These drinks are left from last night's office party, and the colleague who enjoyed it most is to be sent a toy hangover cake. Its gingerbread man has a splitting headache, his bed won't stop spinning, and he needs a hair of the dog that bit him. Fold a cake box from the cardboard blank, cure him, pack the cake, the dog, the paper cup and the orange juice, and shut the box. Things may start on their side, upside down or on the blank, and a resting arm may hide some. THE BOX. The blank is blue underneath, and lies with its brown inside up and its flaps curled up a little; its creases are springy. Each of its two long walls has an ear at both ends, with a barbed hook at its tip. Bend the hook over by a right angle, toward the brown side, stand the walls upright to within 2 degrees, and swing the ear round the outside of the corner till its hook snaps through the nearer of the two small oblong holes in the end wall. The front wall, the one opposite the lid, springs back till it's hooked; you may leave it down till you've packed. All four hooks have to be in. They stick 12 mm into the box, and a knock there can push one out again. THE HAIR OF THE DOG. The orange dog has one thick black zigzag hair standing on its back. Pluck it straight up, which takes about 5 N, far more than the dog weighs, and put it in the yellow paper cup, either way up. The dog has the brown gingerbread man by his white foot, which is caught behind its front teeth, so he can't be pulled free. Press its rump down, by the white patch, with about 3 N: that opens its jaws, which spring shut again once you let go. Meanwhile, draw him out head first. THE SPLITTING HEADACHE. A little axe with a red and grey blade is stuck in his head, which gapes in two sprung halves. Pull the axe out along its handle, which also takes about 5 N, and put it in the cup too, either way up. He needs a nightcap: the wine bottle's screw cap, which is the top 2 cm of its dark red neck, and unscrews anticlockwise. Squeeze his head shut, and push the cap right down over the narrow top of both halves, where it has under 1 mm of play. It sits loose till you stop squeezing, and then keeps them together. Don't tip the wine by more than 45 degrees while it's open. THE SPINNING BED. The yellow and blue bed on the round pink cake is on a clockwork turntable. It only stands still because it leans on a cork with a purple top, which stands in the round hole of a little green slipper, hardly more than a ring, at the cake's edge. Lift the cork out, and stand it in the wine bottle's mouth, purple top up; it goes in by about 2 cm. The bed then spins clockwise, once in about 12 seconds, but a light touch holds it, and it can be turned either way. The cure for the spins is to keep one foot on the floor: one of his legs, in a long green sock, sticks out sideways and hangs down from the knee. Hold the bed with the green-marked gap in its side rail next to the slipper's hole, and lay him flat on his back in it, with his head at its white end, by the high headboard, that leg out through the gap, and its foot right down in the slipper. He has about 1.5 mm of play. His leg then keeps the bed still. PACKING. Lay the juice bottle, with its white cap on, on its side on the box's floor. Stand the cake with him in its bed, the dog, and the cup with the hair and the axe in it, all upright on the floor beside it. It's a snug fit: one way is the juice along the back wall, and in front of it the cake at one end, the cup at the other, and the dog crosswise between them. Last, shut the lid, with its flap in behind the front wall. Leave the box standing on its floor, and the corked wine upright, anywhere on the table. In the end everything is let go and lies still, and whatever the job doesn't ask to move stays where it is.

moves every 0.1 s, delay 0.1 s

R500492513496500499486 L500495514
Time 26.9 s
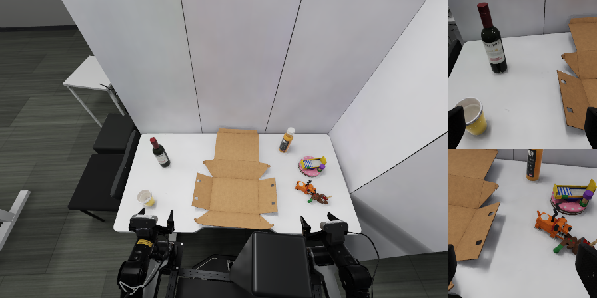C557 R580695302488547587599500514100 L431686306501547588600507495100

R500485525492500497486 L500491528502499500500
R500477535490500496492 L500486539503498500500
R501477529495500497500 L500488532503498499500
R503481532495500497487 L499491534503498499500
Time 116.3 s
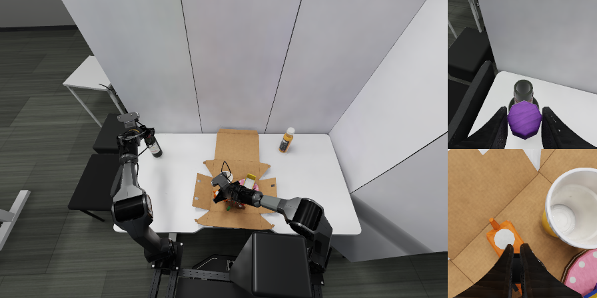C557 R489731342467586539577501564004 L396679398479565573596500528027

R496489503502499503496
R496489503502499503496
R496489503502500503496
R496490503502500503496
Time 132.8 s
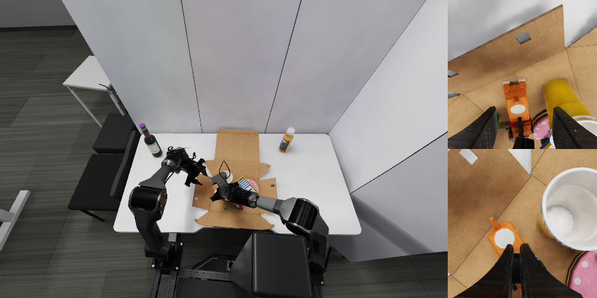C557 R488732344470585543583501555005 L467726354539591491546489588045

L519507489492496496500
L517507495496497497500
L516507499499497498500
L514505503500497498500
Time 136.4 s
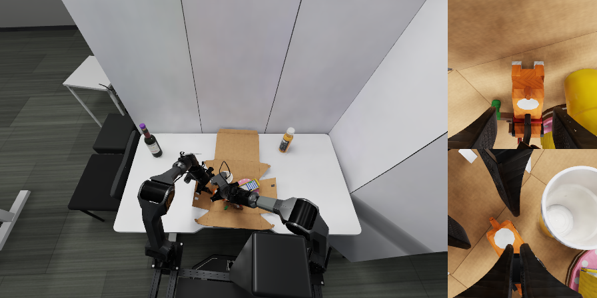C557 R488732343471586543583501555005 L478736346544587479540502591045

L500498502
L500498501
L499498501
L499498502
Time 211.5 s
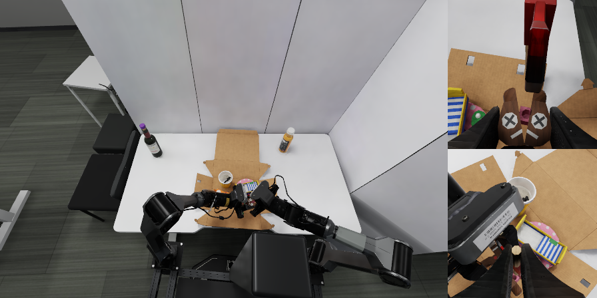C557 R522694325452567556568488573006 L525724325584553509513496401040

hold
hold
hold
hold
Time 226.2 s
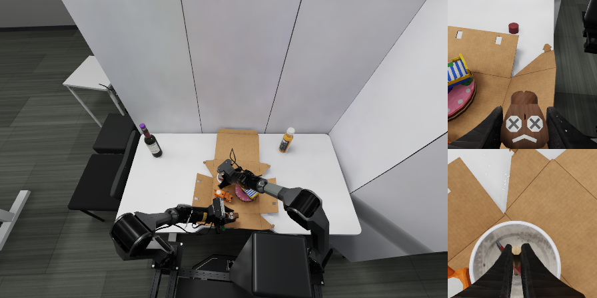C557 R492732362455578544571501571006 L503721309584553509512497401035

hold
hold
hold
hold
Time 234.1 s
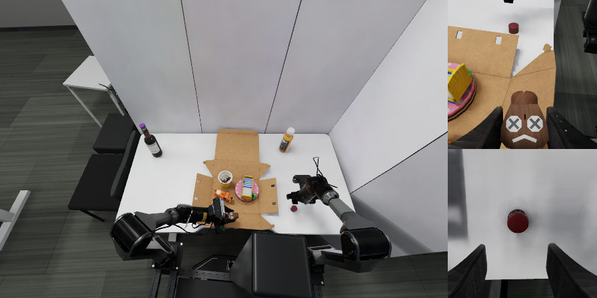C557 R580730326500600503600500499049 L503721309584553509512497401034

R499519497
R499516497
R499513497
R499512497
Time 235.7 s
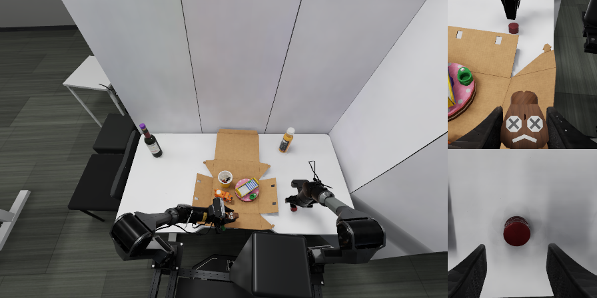C557 R580740325499600503600501498049 L503721309584553509512497401034

R498501497
R498501497
R498501497
R498501497
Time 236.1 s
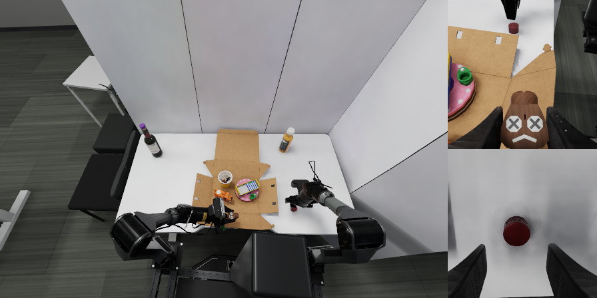C557 R580740325499600503600501498049 L503721309584553509512497401034

R498501497
R499501497
R499501497
R500501498
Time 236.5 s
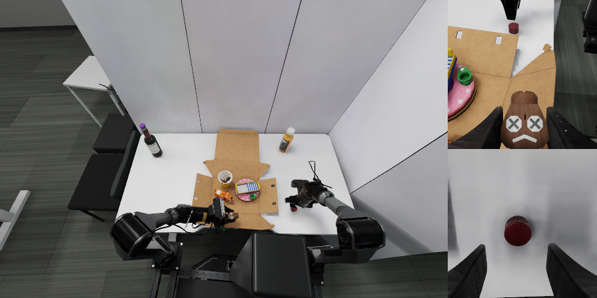C557 R580740325499600502600501497049 L503721309584553509512497401034

R500501498
R500501498
R500500498
R500500498
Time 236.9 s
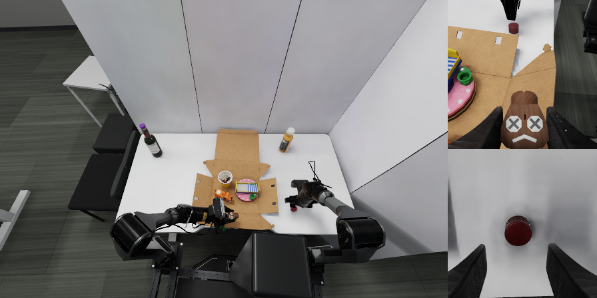C557 R580740325499600502600501497049 L503721309584553509512497401034

R500500498
hold
hold
hold
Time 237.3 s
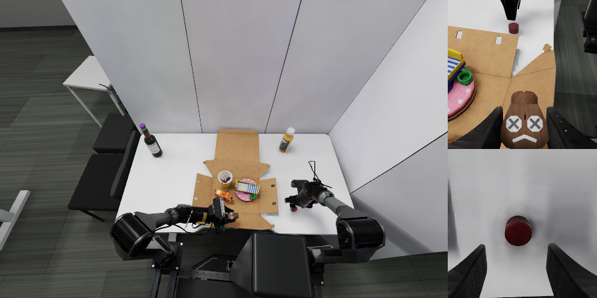C557 R580740325499600502600501497049 L503721309584553509512497401034

hold
hold
hold
hold
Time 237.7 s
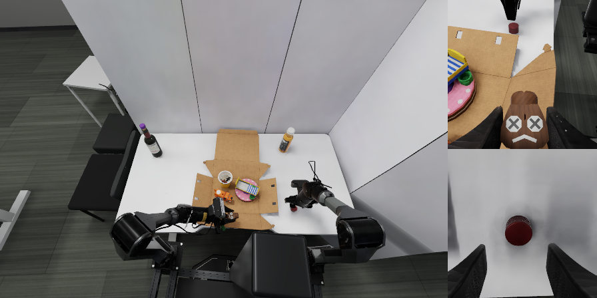C557 R580740325498600502600502497049 L503721309584553509512497401034

hold
hold
hold
hold
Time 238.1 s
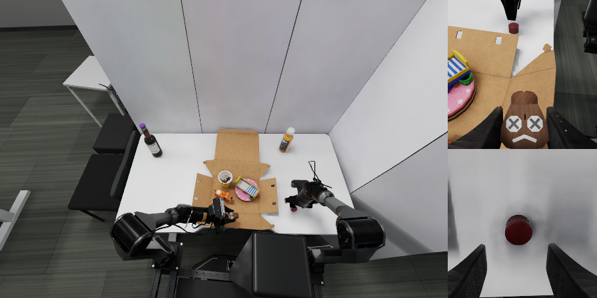C557 R580740325498600502600502497049 L503721309584553509512497401034

hold
hold
hold
hold
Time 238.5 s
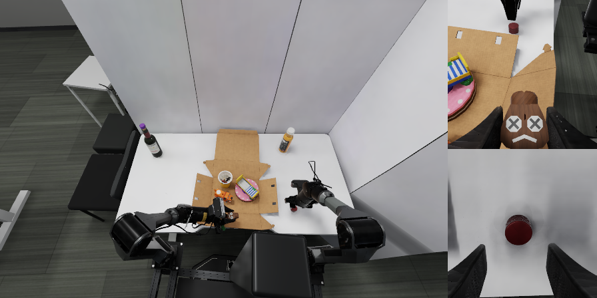C557 R580740325498600502600502497049 L503721309584553509512497401034

hold
hold
hold
hold
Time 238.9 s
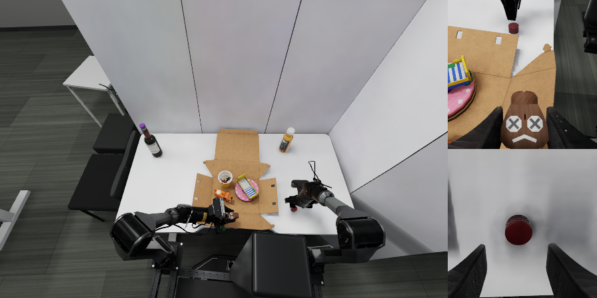C557 R580740325498600502600502497049 L503721309584553509512497401034

hold
hold
hold
hold
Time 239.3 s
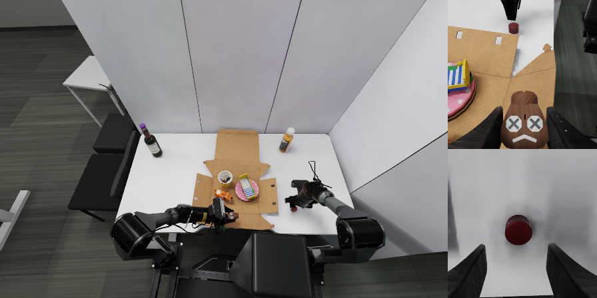C557 R580740325498600502600502497049 L503721309584553509512497401034

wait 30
R500506500
R500513500
R500518500
R500519501
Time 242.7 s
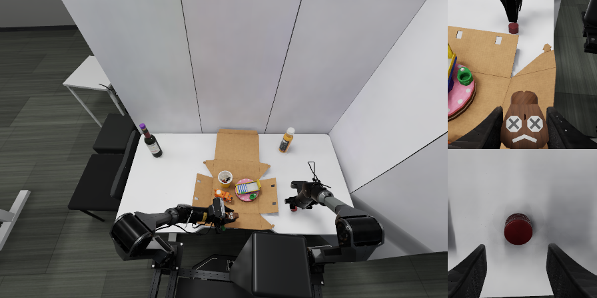C557 R580743324499600500600501497049 L503721309584553509512497401034

R500518503
R500515503
R500513503
R500508503
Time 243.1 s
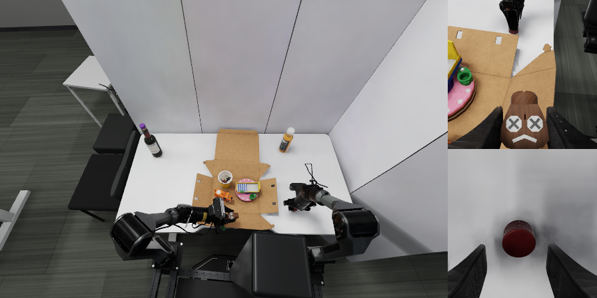C557 R580748323498600500600502497049 L503721309584553509512497401034

R500508502
R501508502
R501509502
R501510502
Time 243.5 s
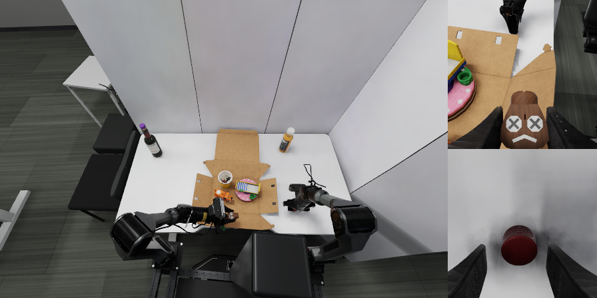C557 R580750324498600500600502496049 L503721309584553509512497401034

R500507502
R500504502
R500502502
R500501502
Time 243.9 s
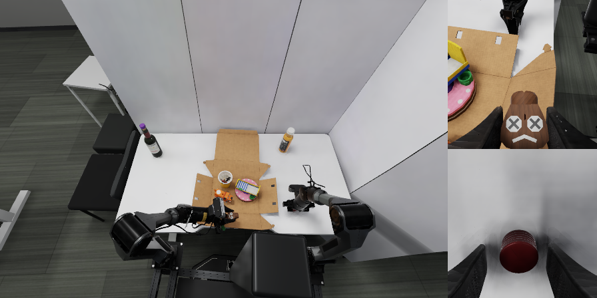C557 R580752324498600500600502496049 L503721309584553509512497401034

R500501502
R500501502501499499491
R500501502501499499491
R500501502501499500482
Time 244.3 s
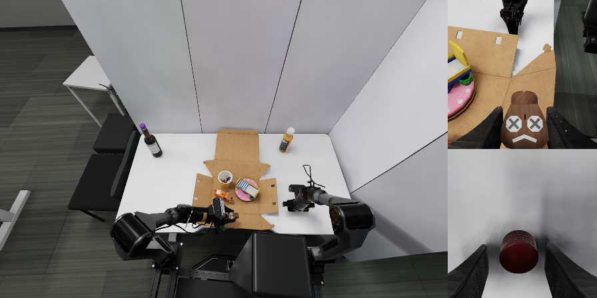C557 R580752324498600500600502495044 L503721309584553509512497401034

R501501502501499500482
R500501502501498500482
R500501502501499500482
R500501502501499500482
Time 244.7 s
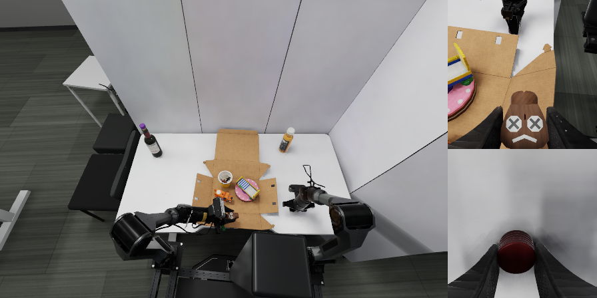C557 R580753324498600500600502495029 L503721309584553509512497401034

R500501502501499500491
R500501502501499500491
R500501502501499500491
R500501502
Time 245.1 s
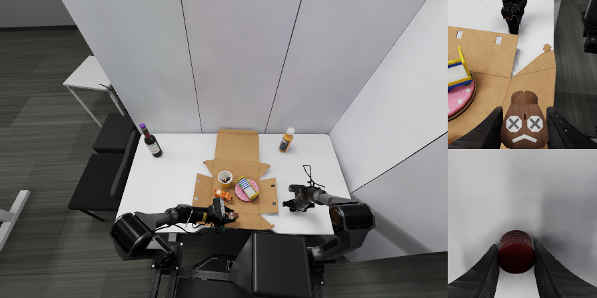C557 R580753324498600500600502495029 L503721309584553509512497401034

R500501502
hold
hold
hold
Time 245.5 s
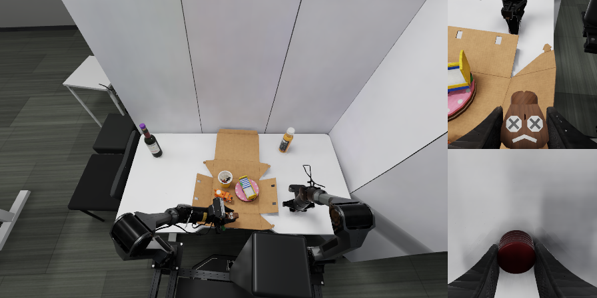C557 R580753324498600500600502495029 L503721309584553509512497401034

hold
hold
hold
hold
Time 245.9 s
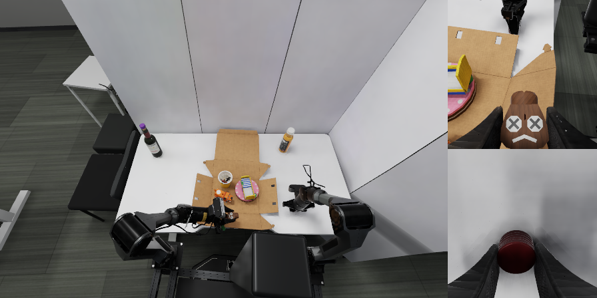C557 R580753324498600500600502496029 L503721309584553509512497401034

hold
hold
R498485502502499500490 L498493503505501499490
R496471503503498501490 L496487506509502499490
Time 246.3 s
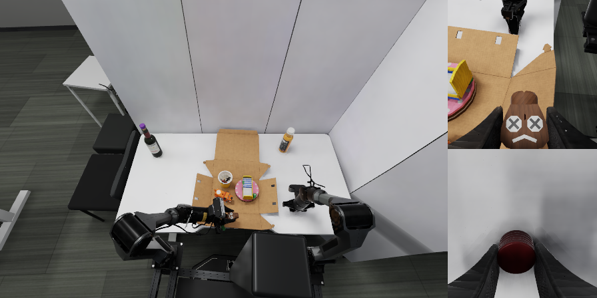C557 R580752324498600500600502496028 L502721309584553509512497401034

R494458503503497501490 L495481508513504498490
R495466502 L497484505511504498490
R484470506506494503490 L497479508515504497490
R473472510511491506490 L496472511519505496490
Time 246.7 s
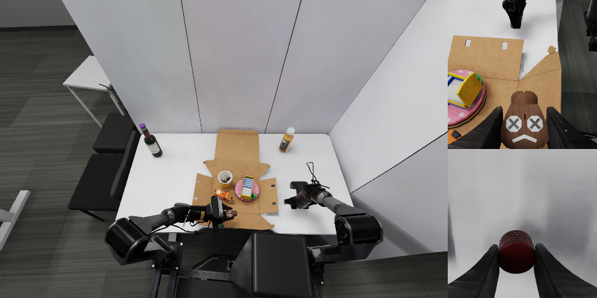C557 R579743325498600504600502499028 L501718311585551512510506401034

R463472515516487508490 L494466513523506496490
R459473516518486509490 L494464514524507496490
R457475516519486509490 L494464513524507496490
R456477513518486510490 L494465513523507496490
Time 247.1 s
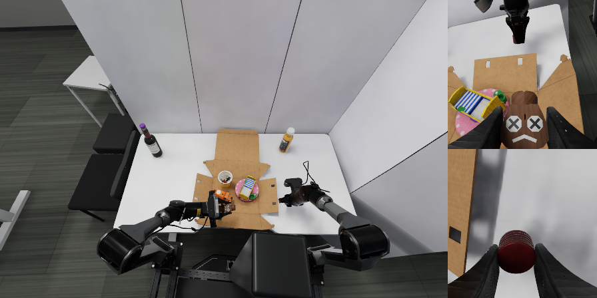C557 R569736329489598519599508513028 L498709315588545518506526404034

R469484507512491507490 L497474508517506496490
R469483505512491507490 L496474508517506497490
R465481504513490508490 L495472509519506496490
R471483502511491506490 L496475508516504497490
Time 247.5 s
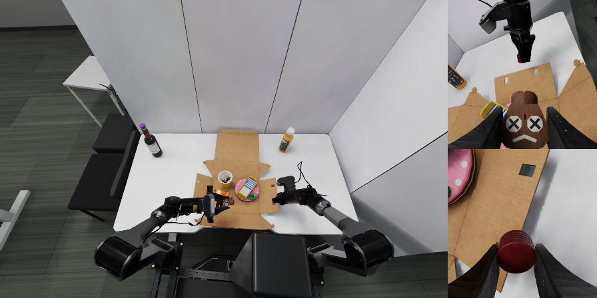C557 R558732333479593531595513527028 L497702319590538520502544410034

R468481501512490507490 L496474508517505497490
R465479500514489508490 L495472509518505497490
R470482500512491507490 L496476507516504497490
R468480498512491508490 L499483503510503498490
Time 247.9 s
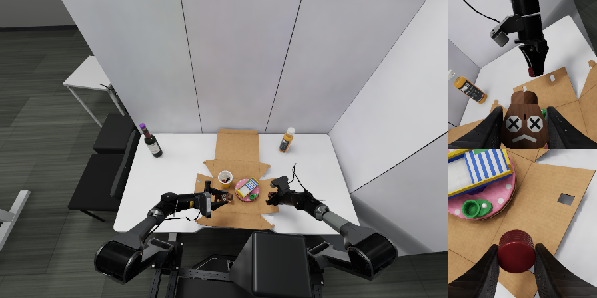C557 R548728334469586540591514540028 L495695322593531522500558419034

R465478496513490508490 L500490501505501499490
R470480496511491507490 L500493501503501499490
R469478495513491508490 L500494501503501499490
R466476492514490509490 L501494500503501499490
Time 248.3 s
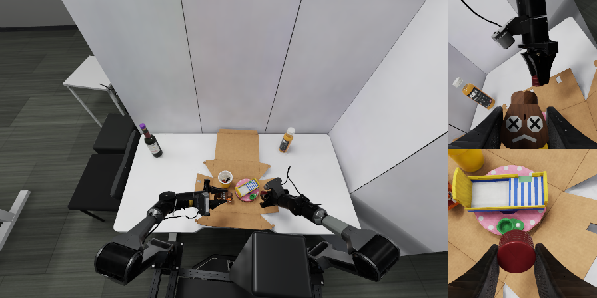C557 R538723333459579546585514551028 L495693322593529521499562421034

R472479492512492508490 L501494500
R471476490513492508490 L501495500
R469473488514491509490 L501495501
R474476489512493508490 L501495501
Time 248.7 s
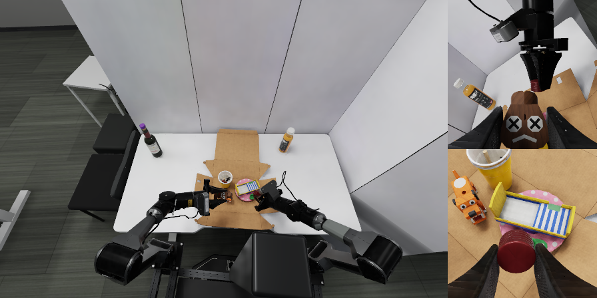C557 R529718331449569552578512561028 L495693322593529521499562422034

R474474487513493508490 L501495501
R473471483515492508490 L501495501
R478474485513494507490 L501495501
R480471484514495508490 L500495500
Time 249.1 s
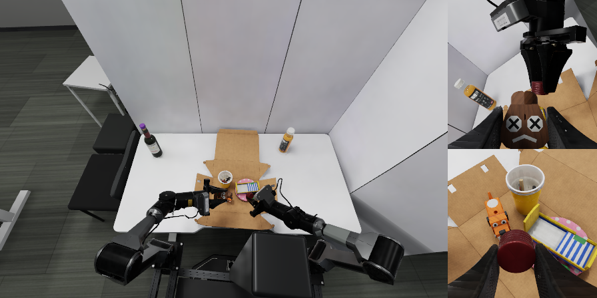C557 R521713328440558555572509569028 L495693322593529521499563422034

R480468480516494509490 L500497500
R484472483513495508490 L500498500
R487469481514495509490
R489466477516495510490
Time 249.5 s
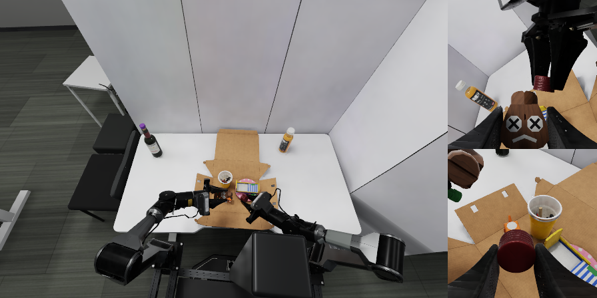C557 R514705322432544559566501575028 L495692322594528521499563423034

R492471480513496508490
R496469483513498509490
R498469484513499509490
R499469484512499509490
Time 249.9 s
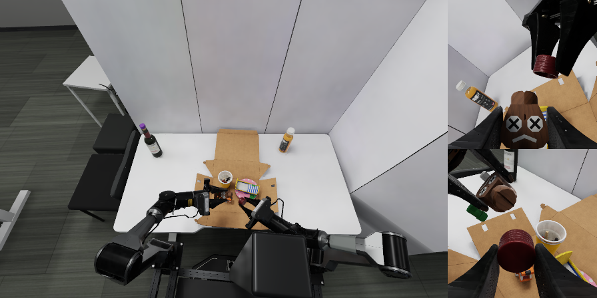C557 R511697317427529562563494578028 L495692322594528521498563423034

R494478494508500507490
R491487502504500505490
R488493505502500503490
R488493504501499503490
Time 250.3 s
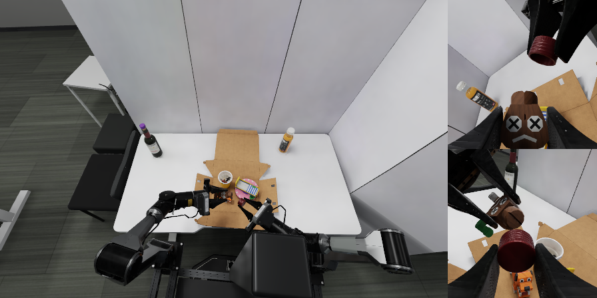C557 R510692315426521564563489577028 L495692322594528521499564423034

R489491504501499503490
R490491504501499503490
R489492504501499503490
R489493504500498503490
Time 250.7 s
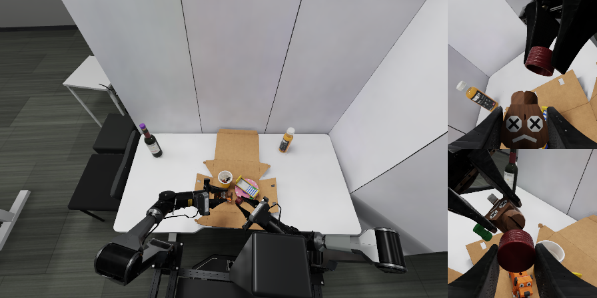C557 R508693317426520564563488577028 L495692322594528521499564423034

R489492505500499503490
R491492503500499503490
R493492500500498503490
R495492499500498503490
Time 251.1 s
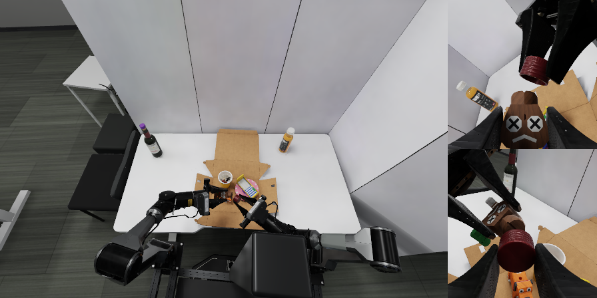C557 R506693319426520564563488576028 L495692322594528521499564423034

R495492499500498503490
R495493498
R496494498
R496493498
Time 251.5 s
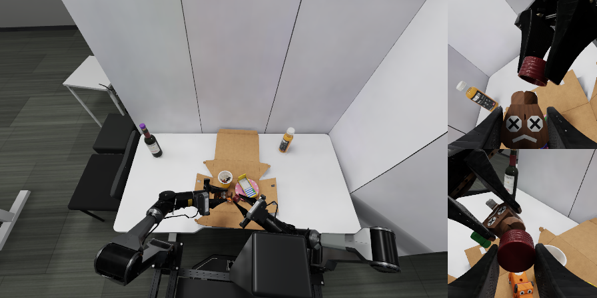C557 R505693319426519564563489577028 L495692322594528521499564423034

R496493498
R496493498
R496493498
R496493498
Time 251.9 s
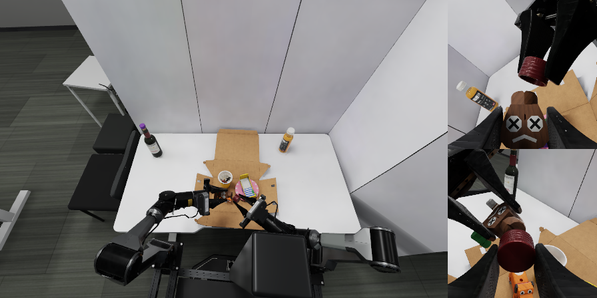C557 R505693319426519564563489577028 L495692322594528521499564423034

R496493498
R496493498
R496493498
R496493498
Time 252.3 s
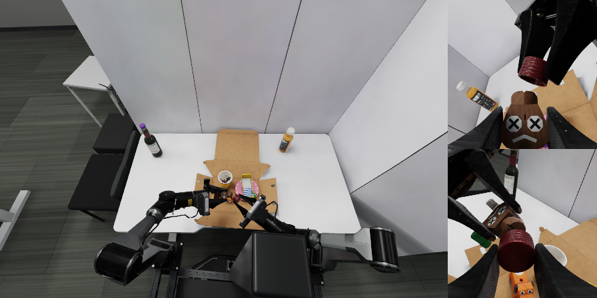C557 R505693319426519564563489577028 L495692322594528521499564423034

R497494498
R498496498
R499498499
R499498499
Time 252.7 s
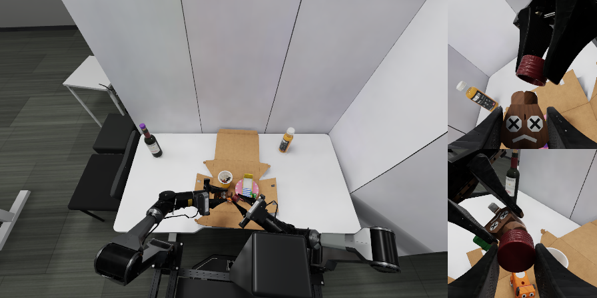C557 R505692319425518564563489577028 L495692322594528521499564423034

R499498499
R500498499
R500498499
R500498499
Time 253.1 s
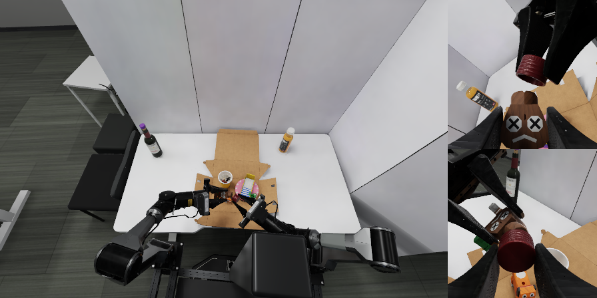C557 R505692319425518563563489577028 L495692322594528521499564423034

R500498499
hold
R500498499
R499498499
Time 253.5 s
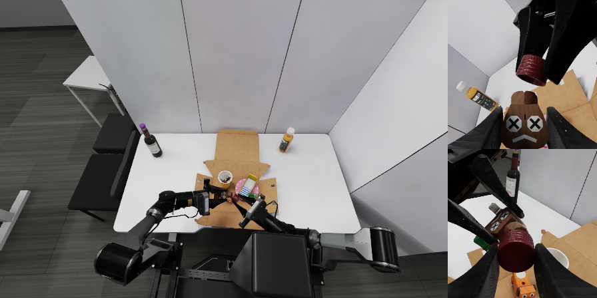C557 R505692319425518563563490577028 L495692322594528521499564423034

hold
hold
hold
hold
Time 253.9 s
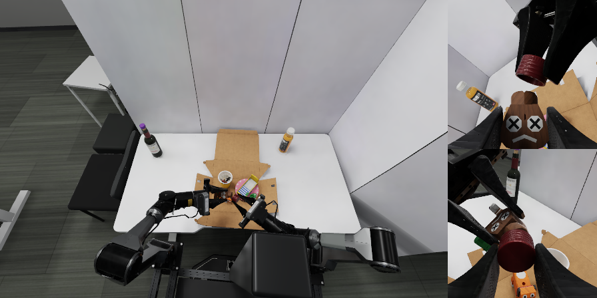C557 R504692319425518563563490577028 L495692322594528521499564423034

hold
hold
hold
hold
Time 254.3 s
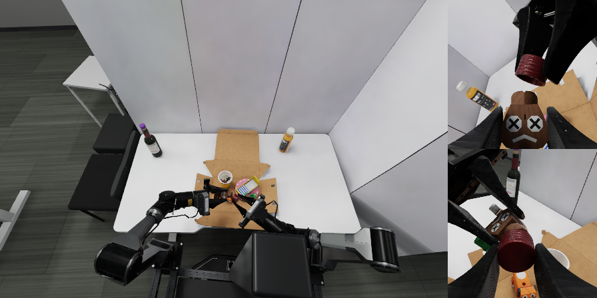C557 R504691319425518563562490577028 L495692322594528521499564423034

hold
hold
hold
hold
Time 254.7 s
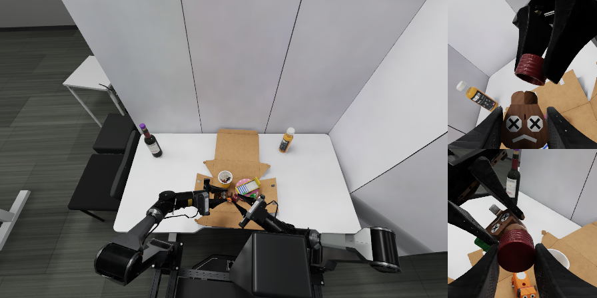C557 R504691319425518563563490577028 L495692322594528521499564423034

hold
hold
hold
hold
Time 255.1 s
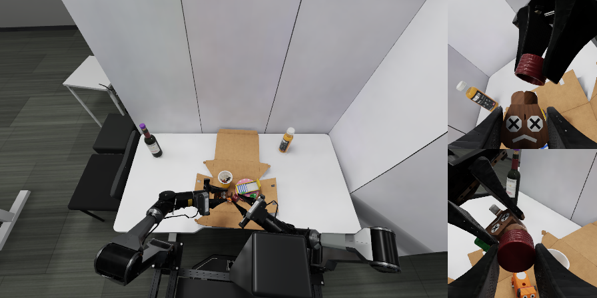C557 R504691319425518563563490577028 L495692322594528521499564423034

hold
hold
hold
hold
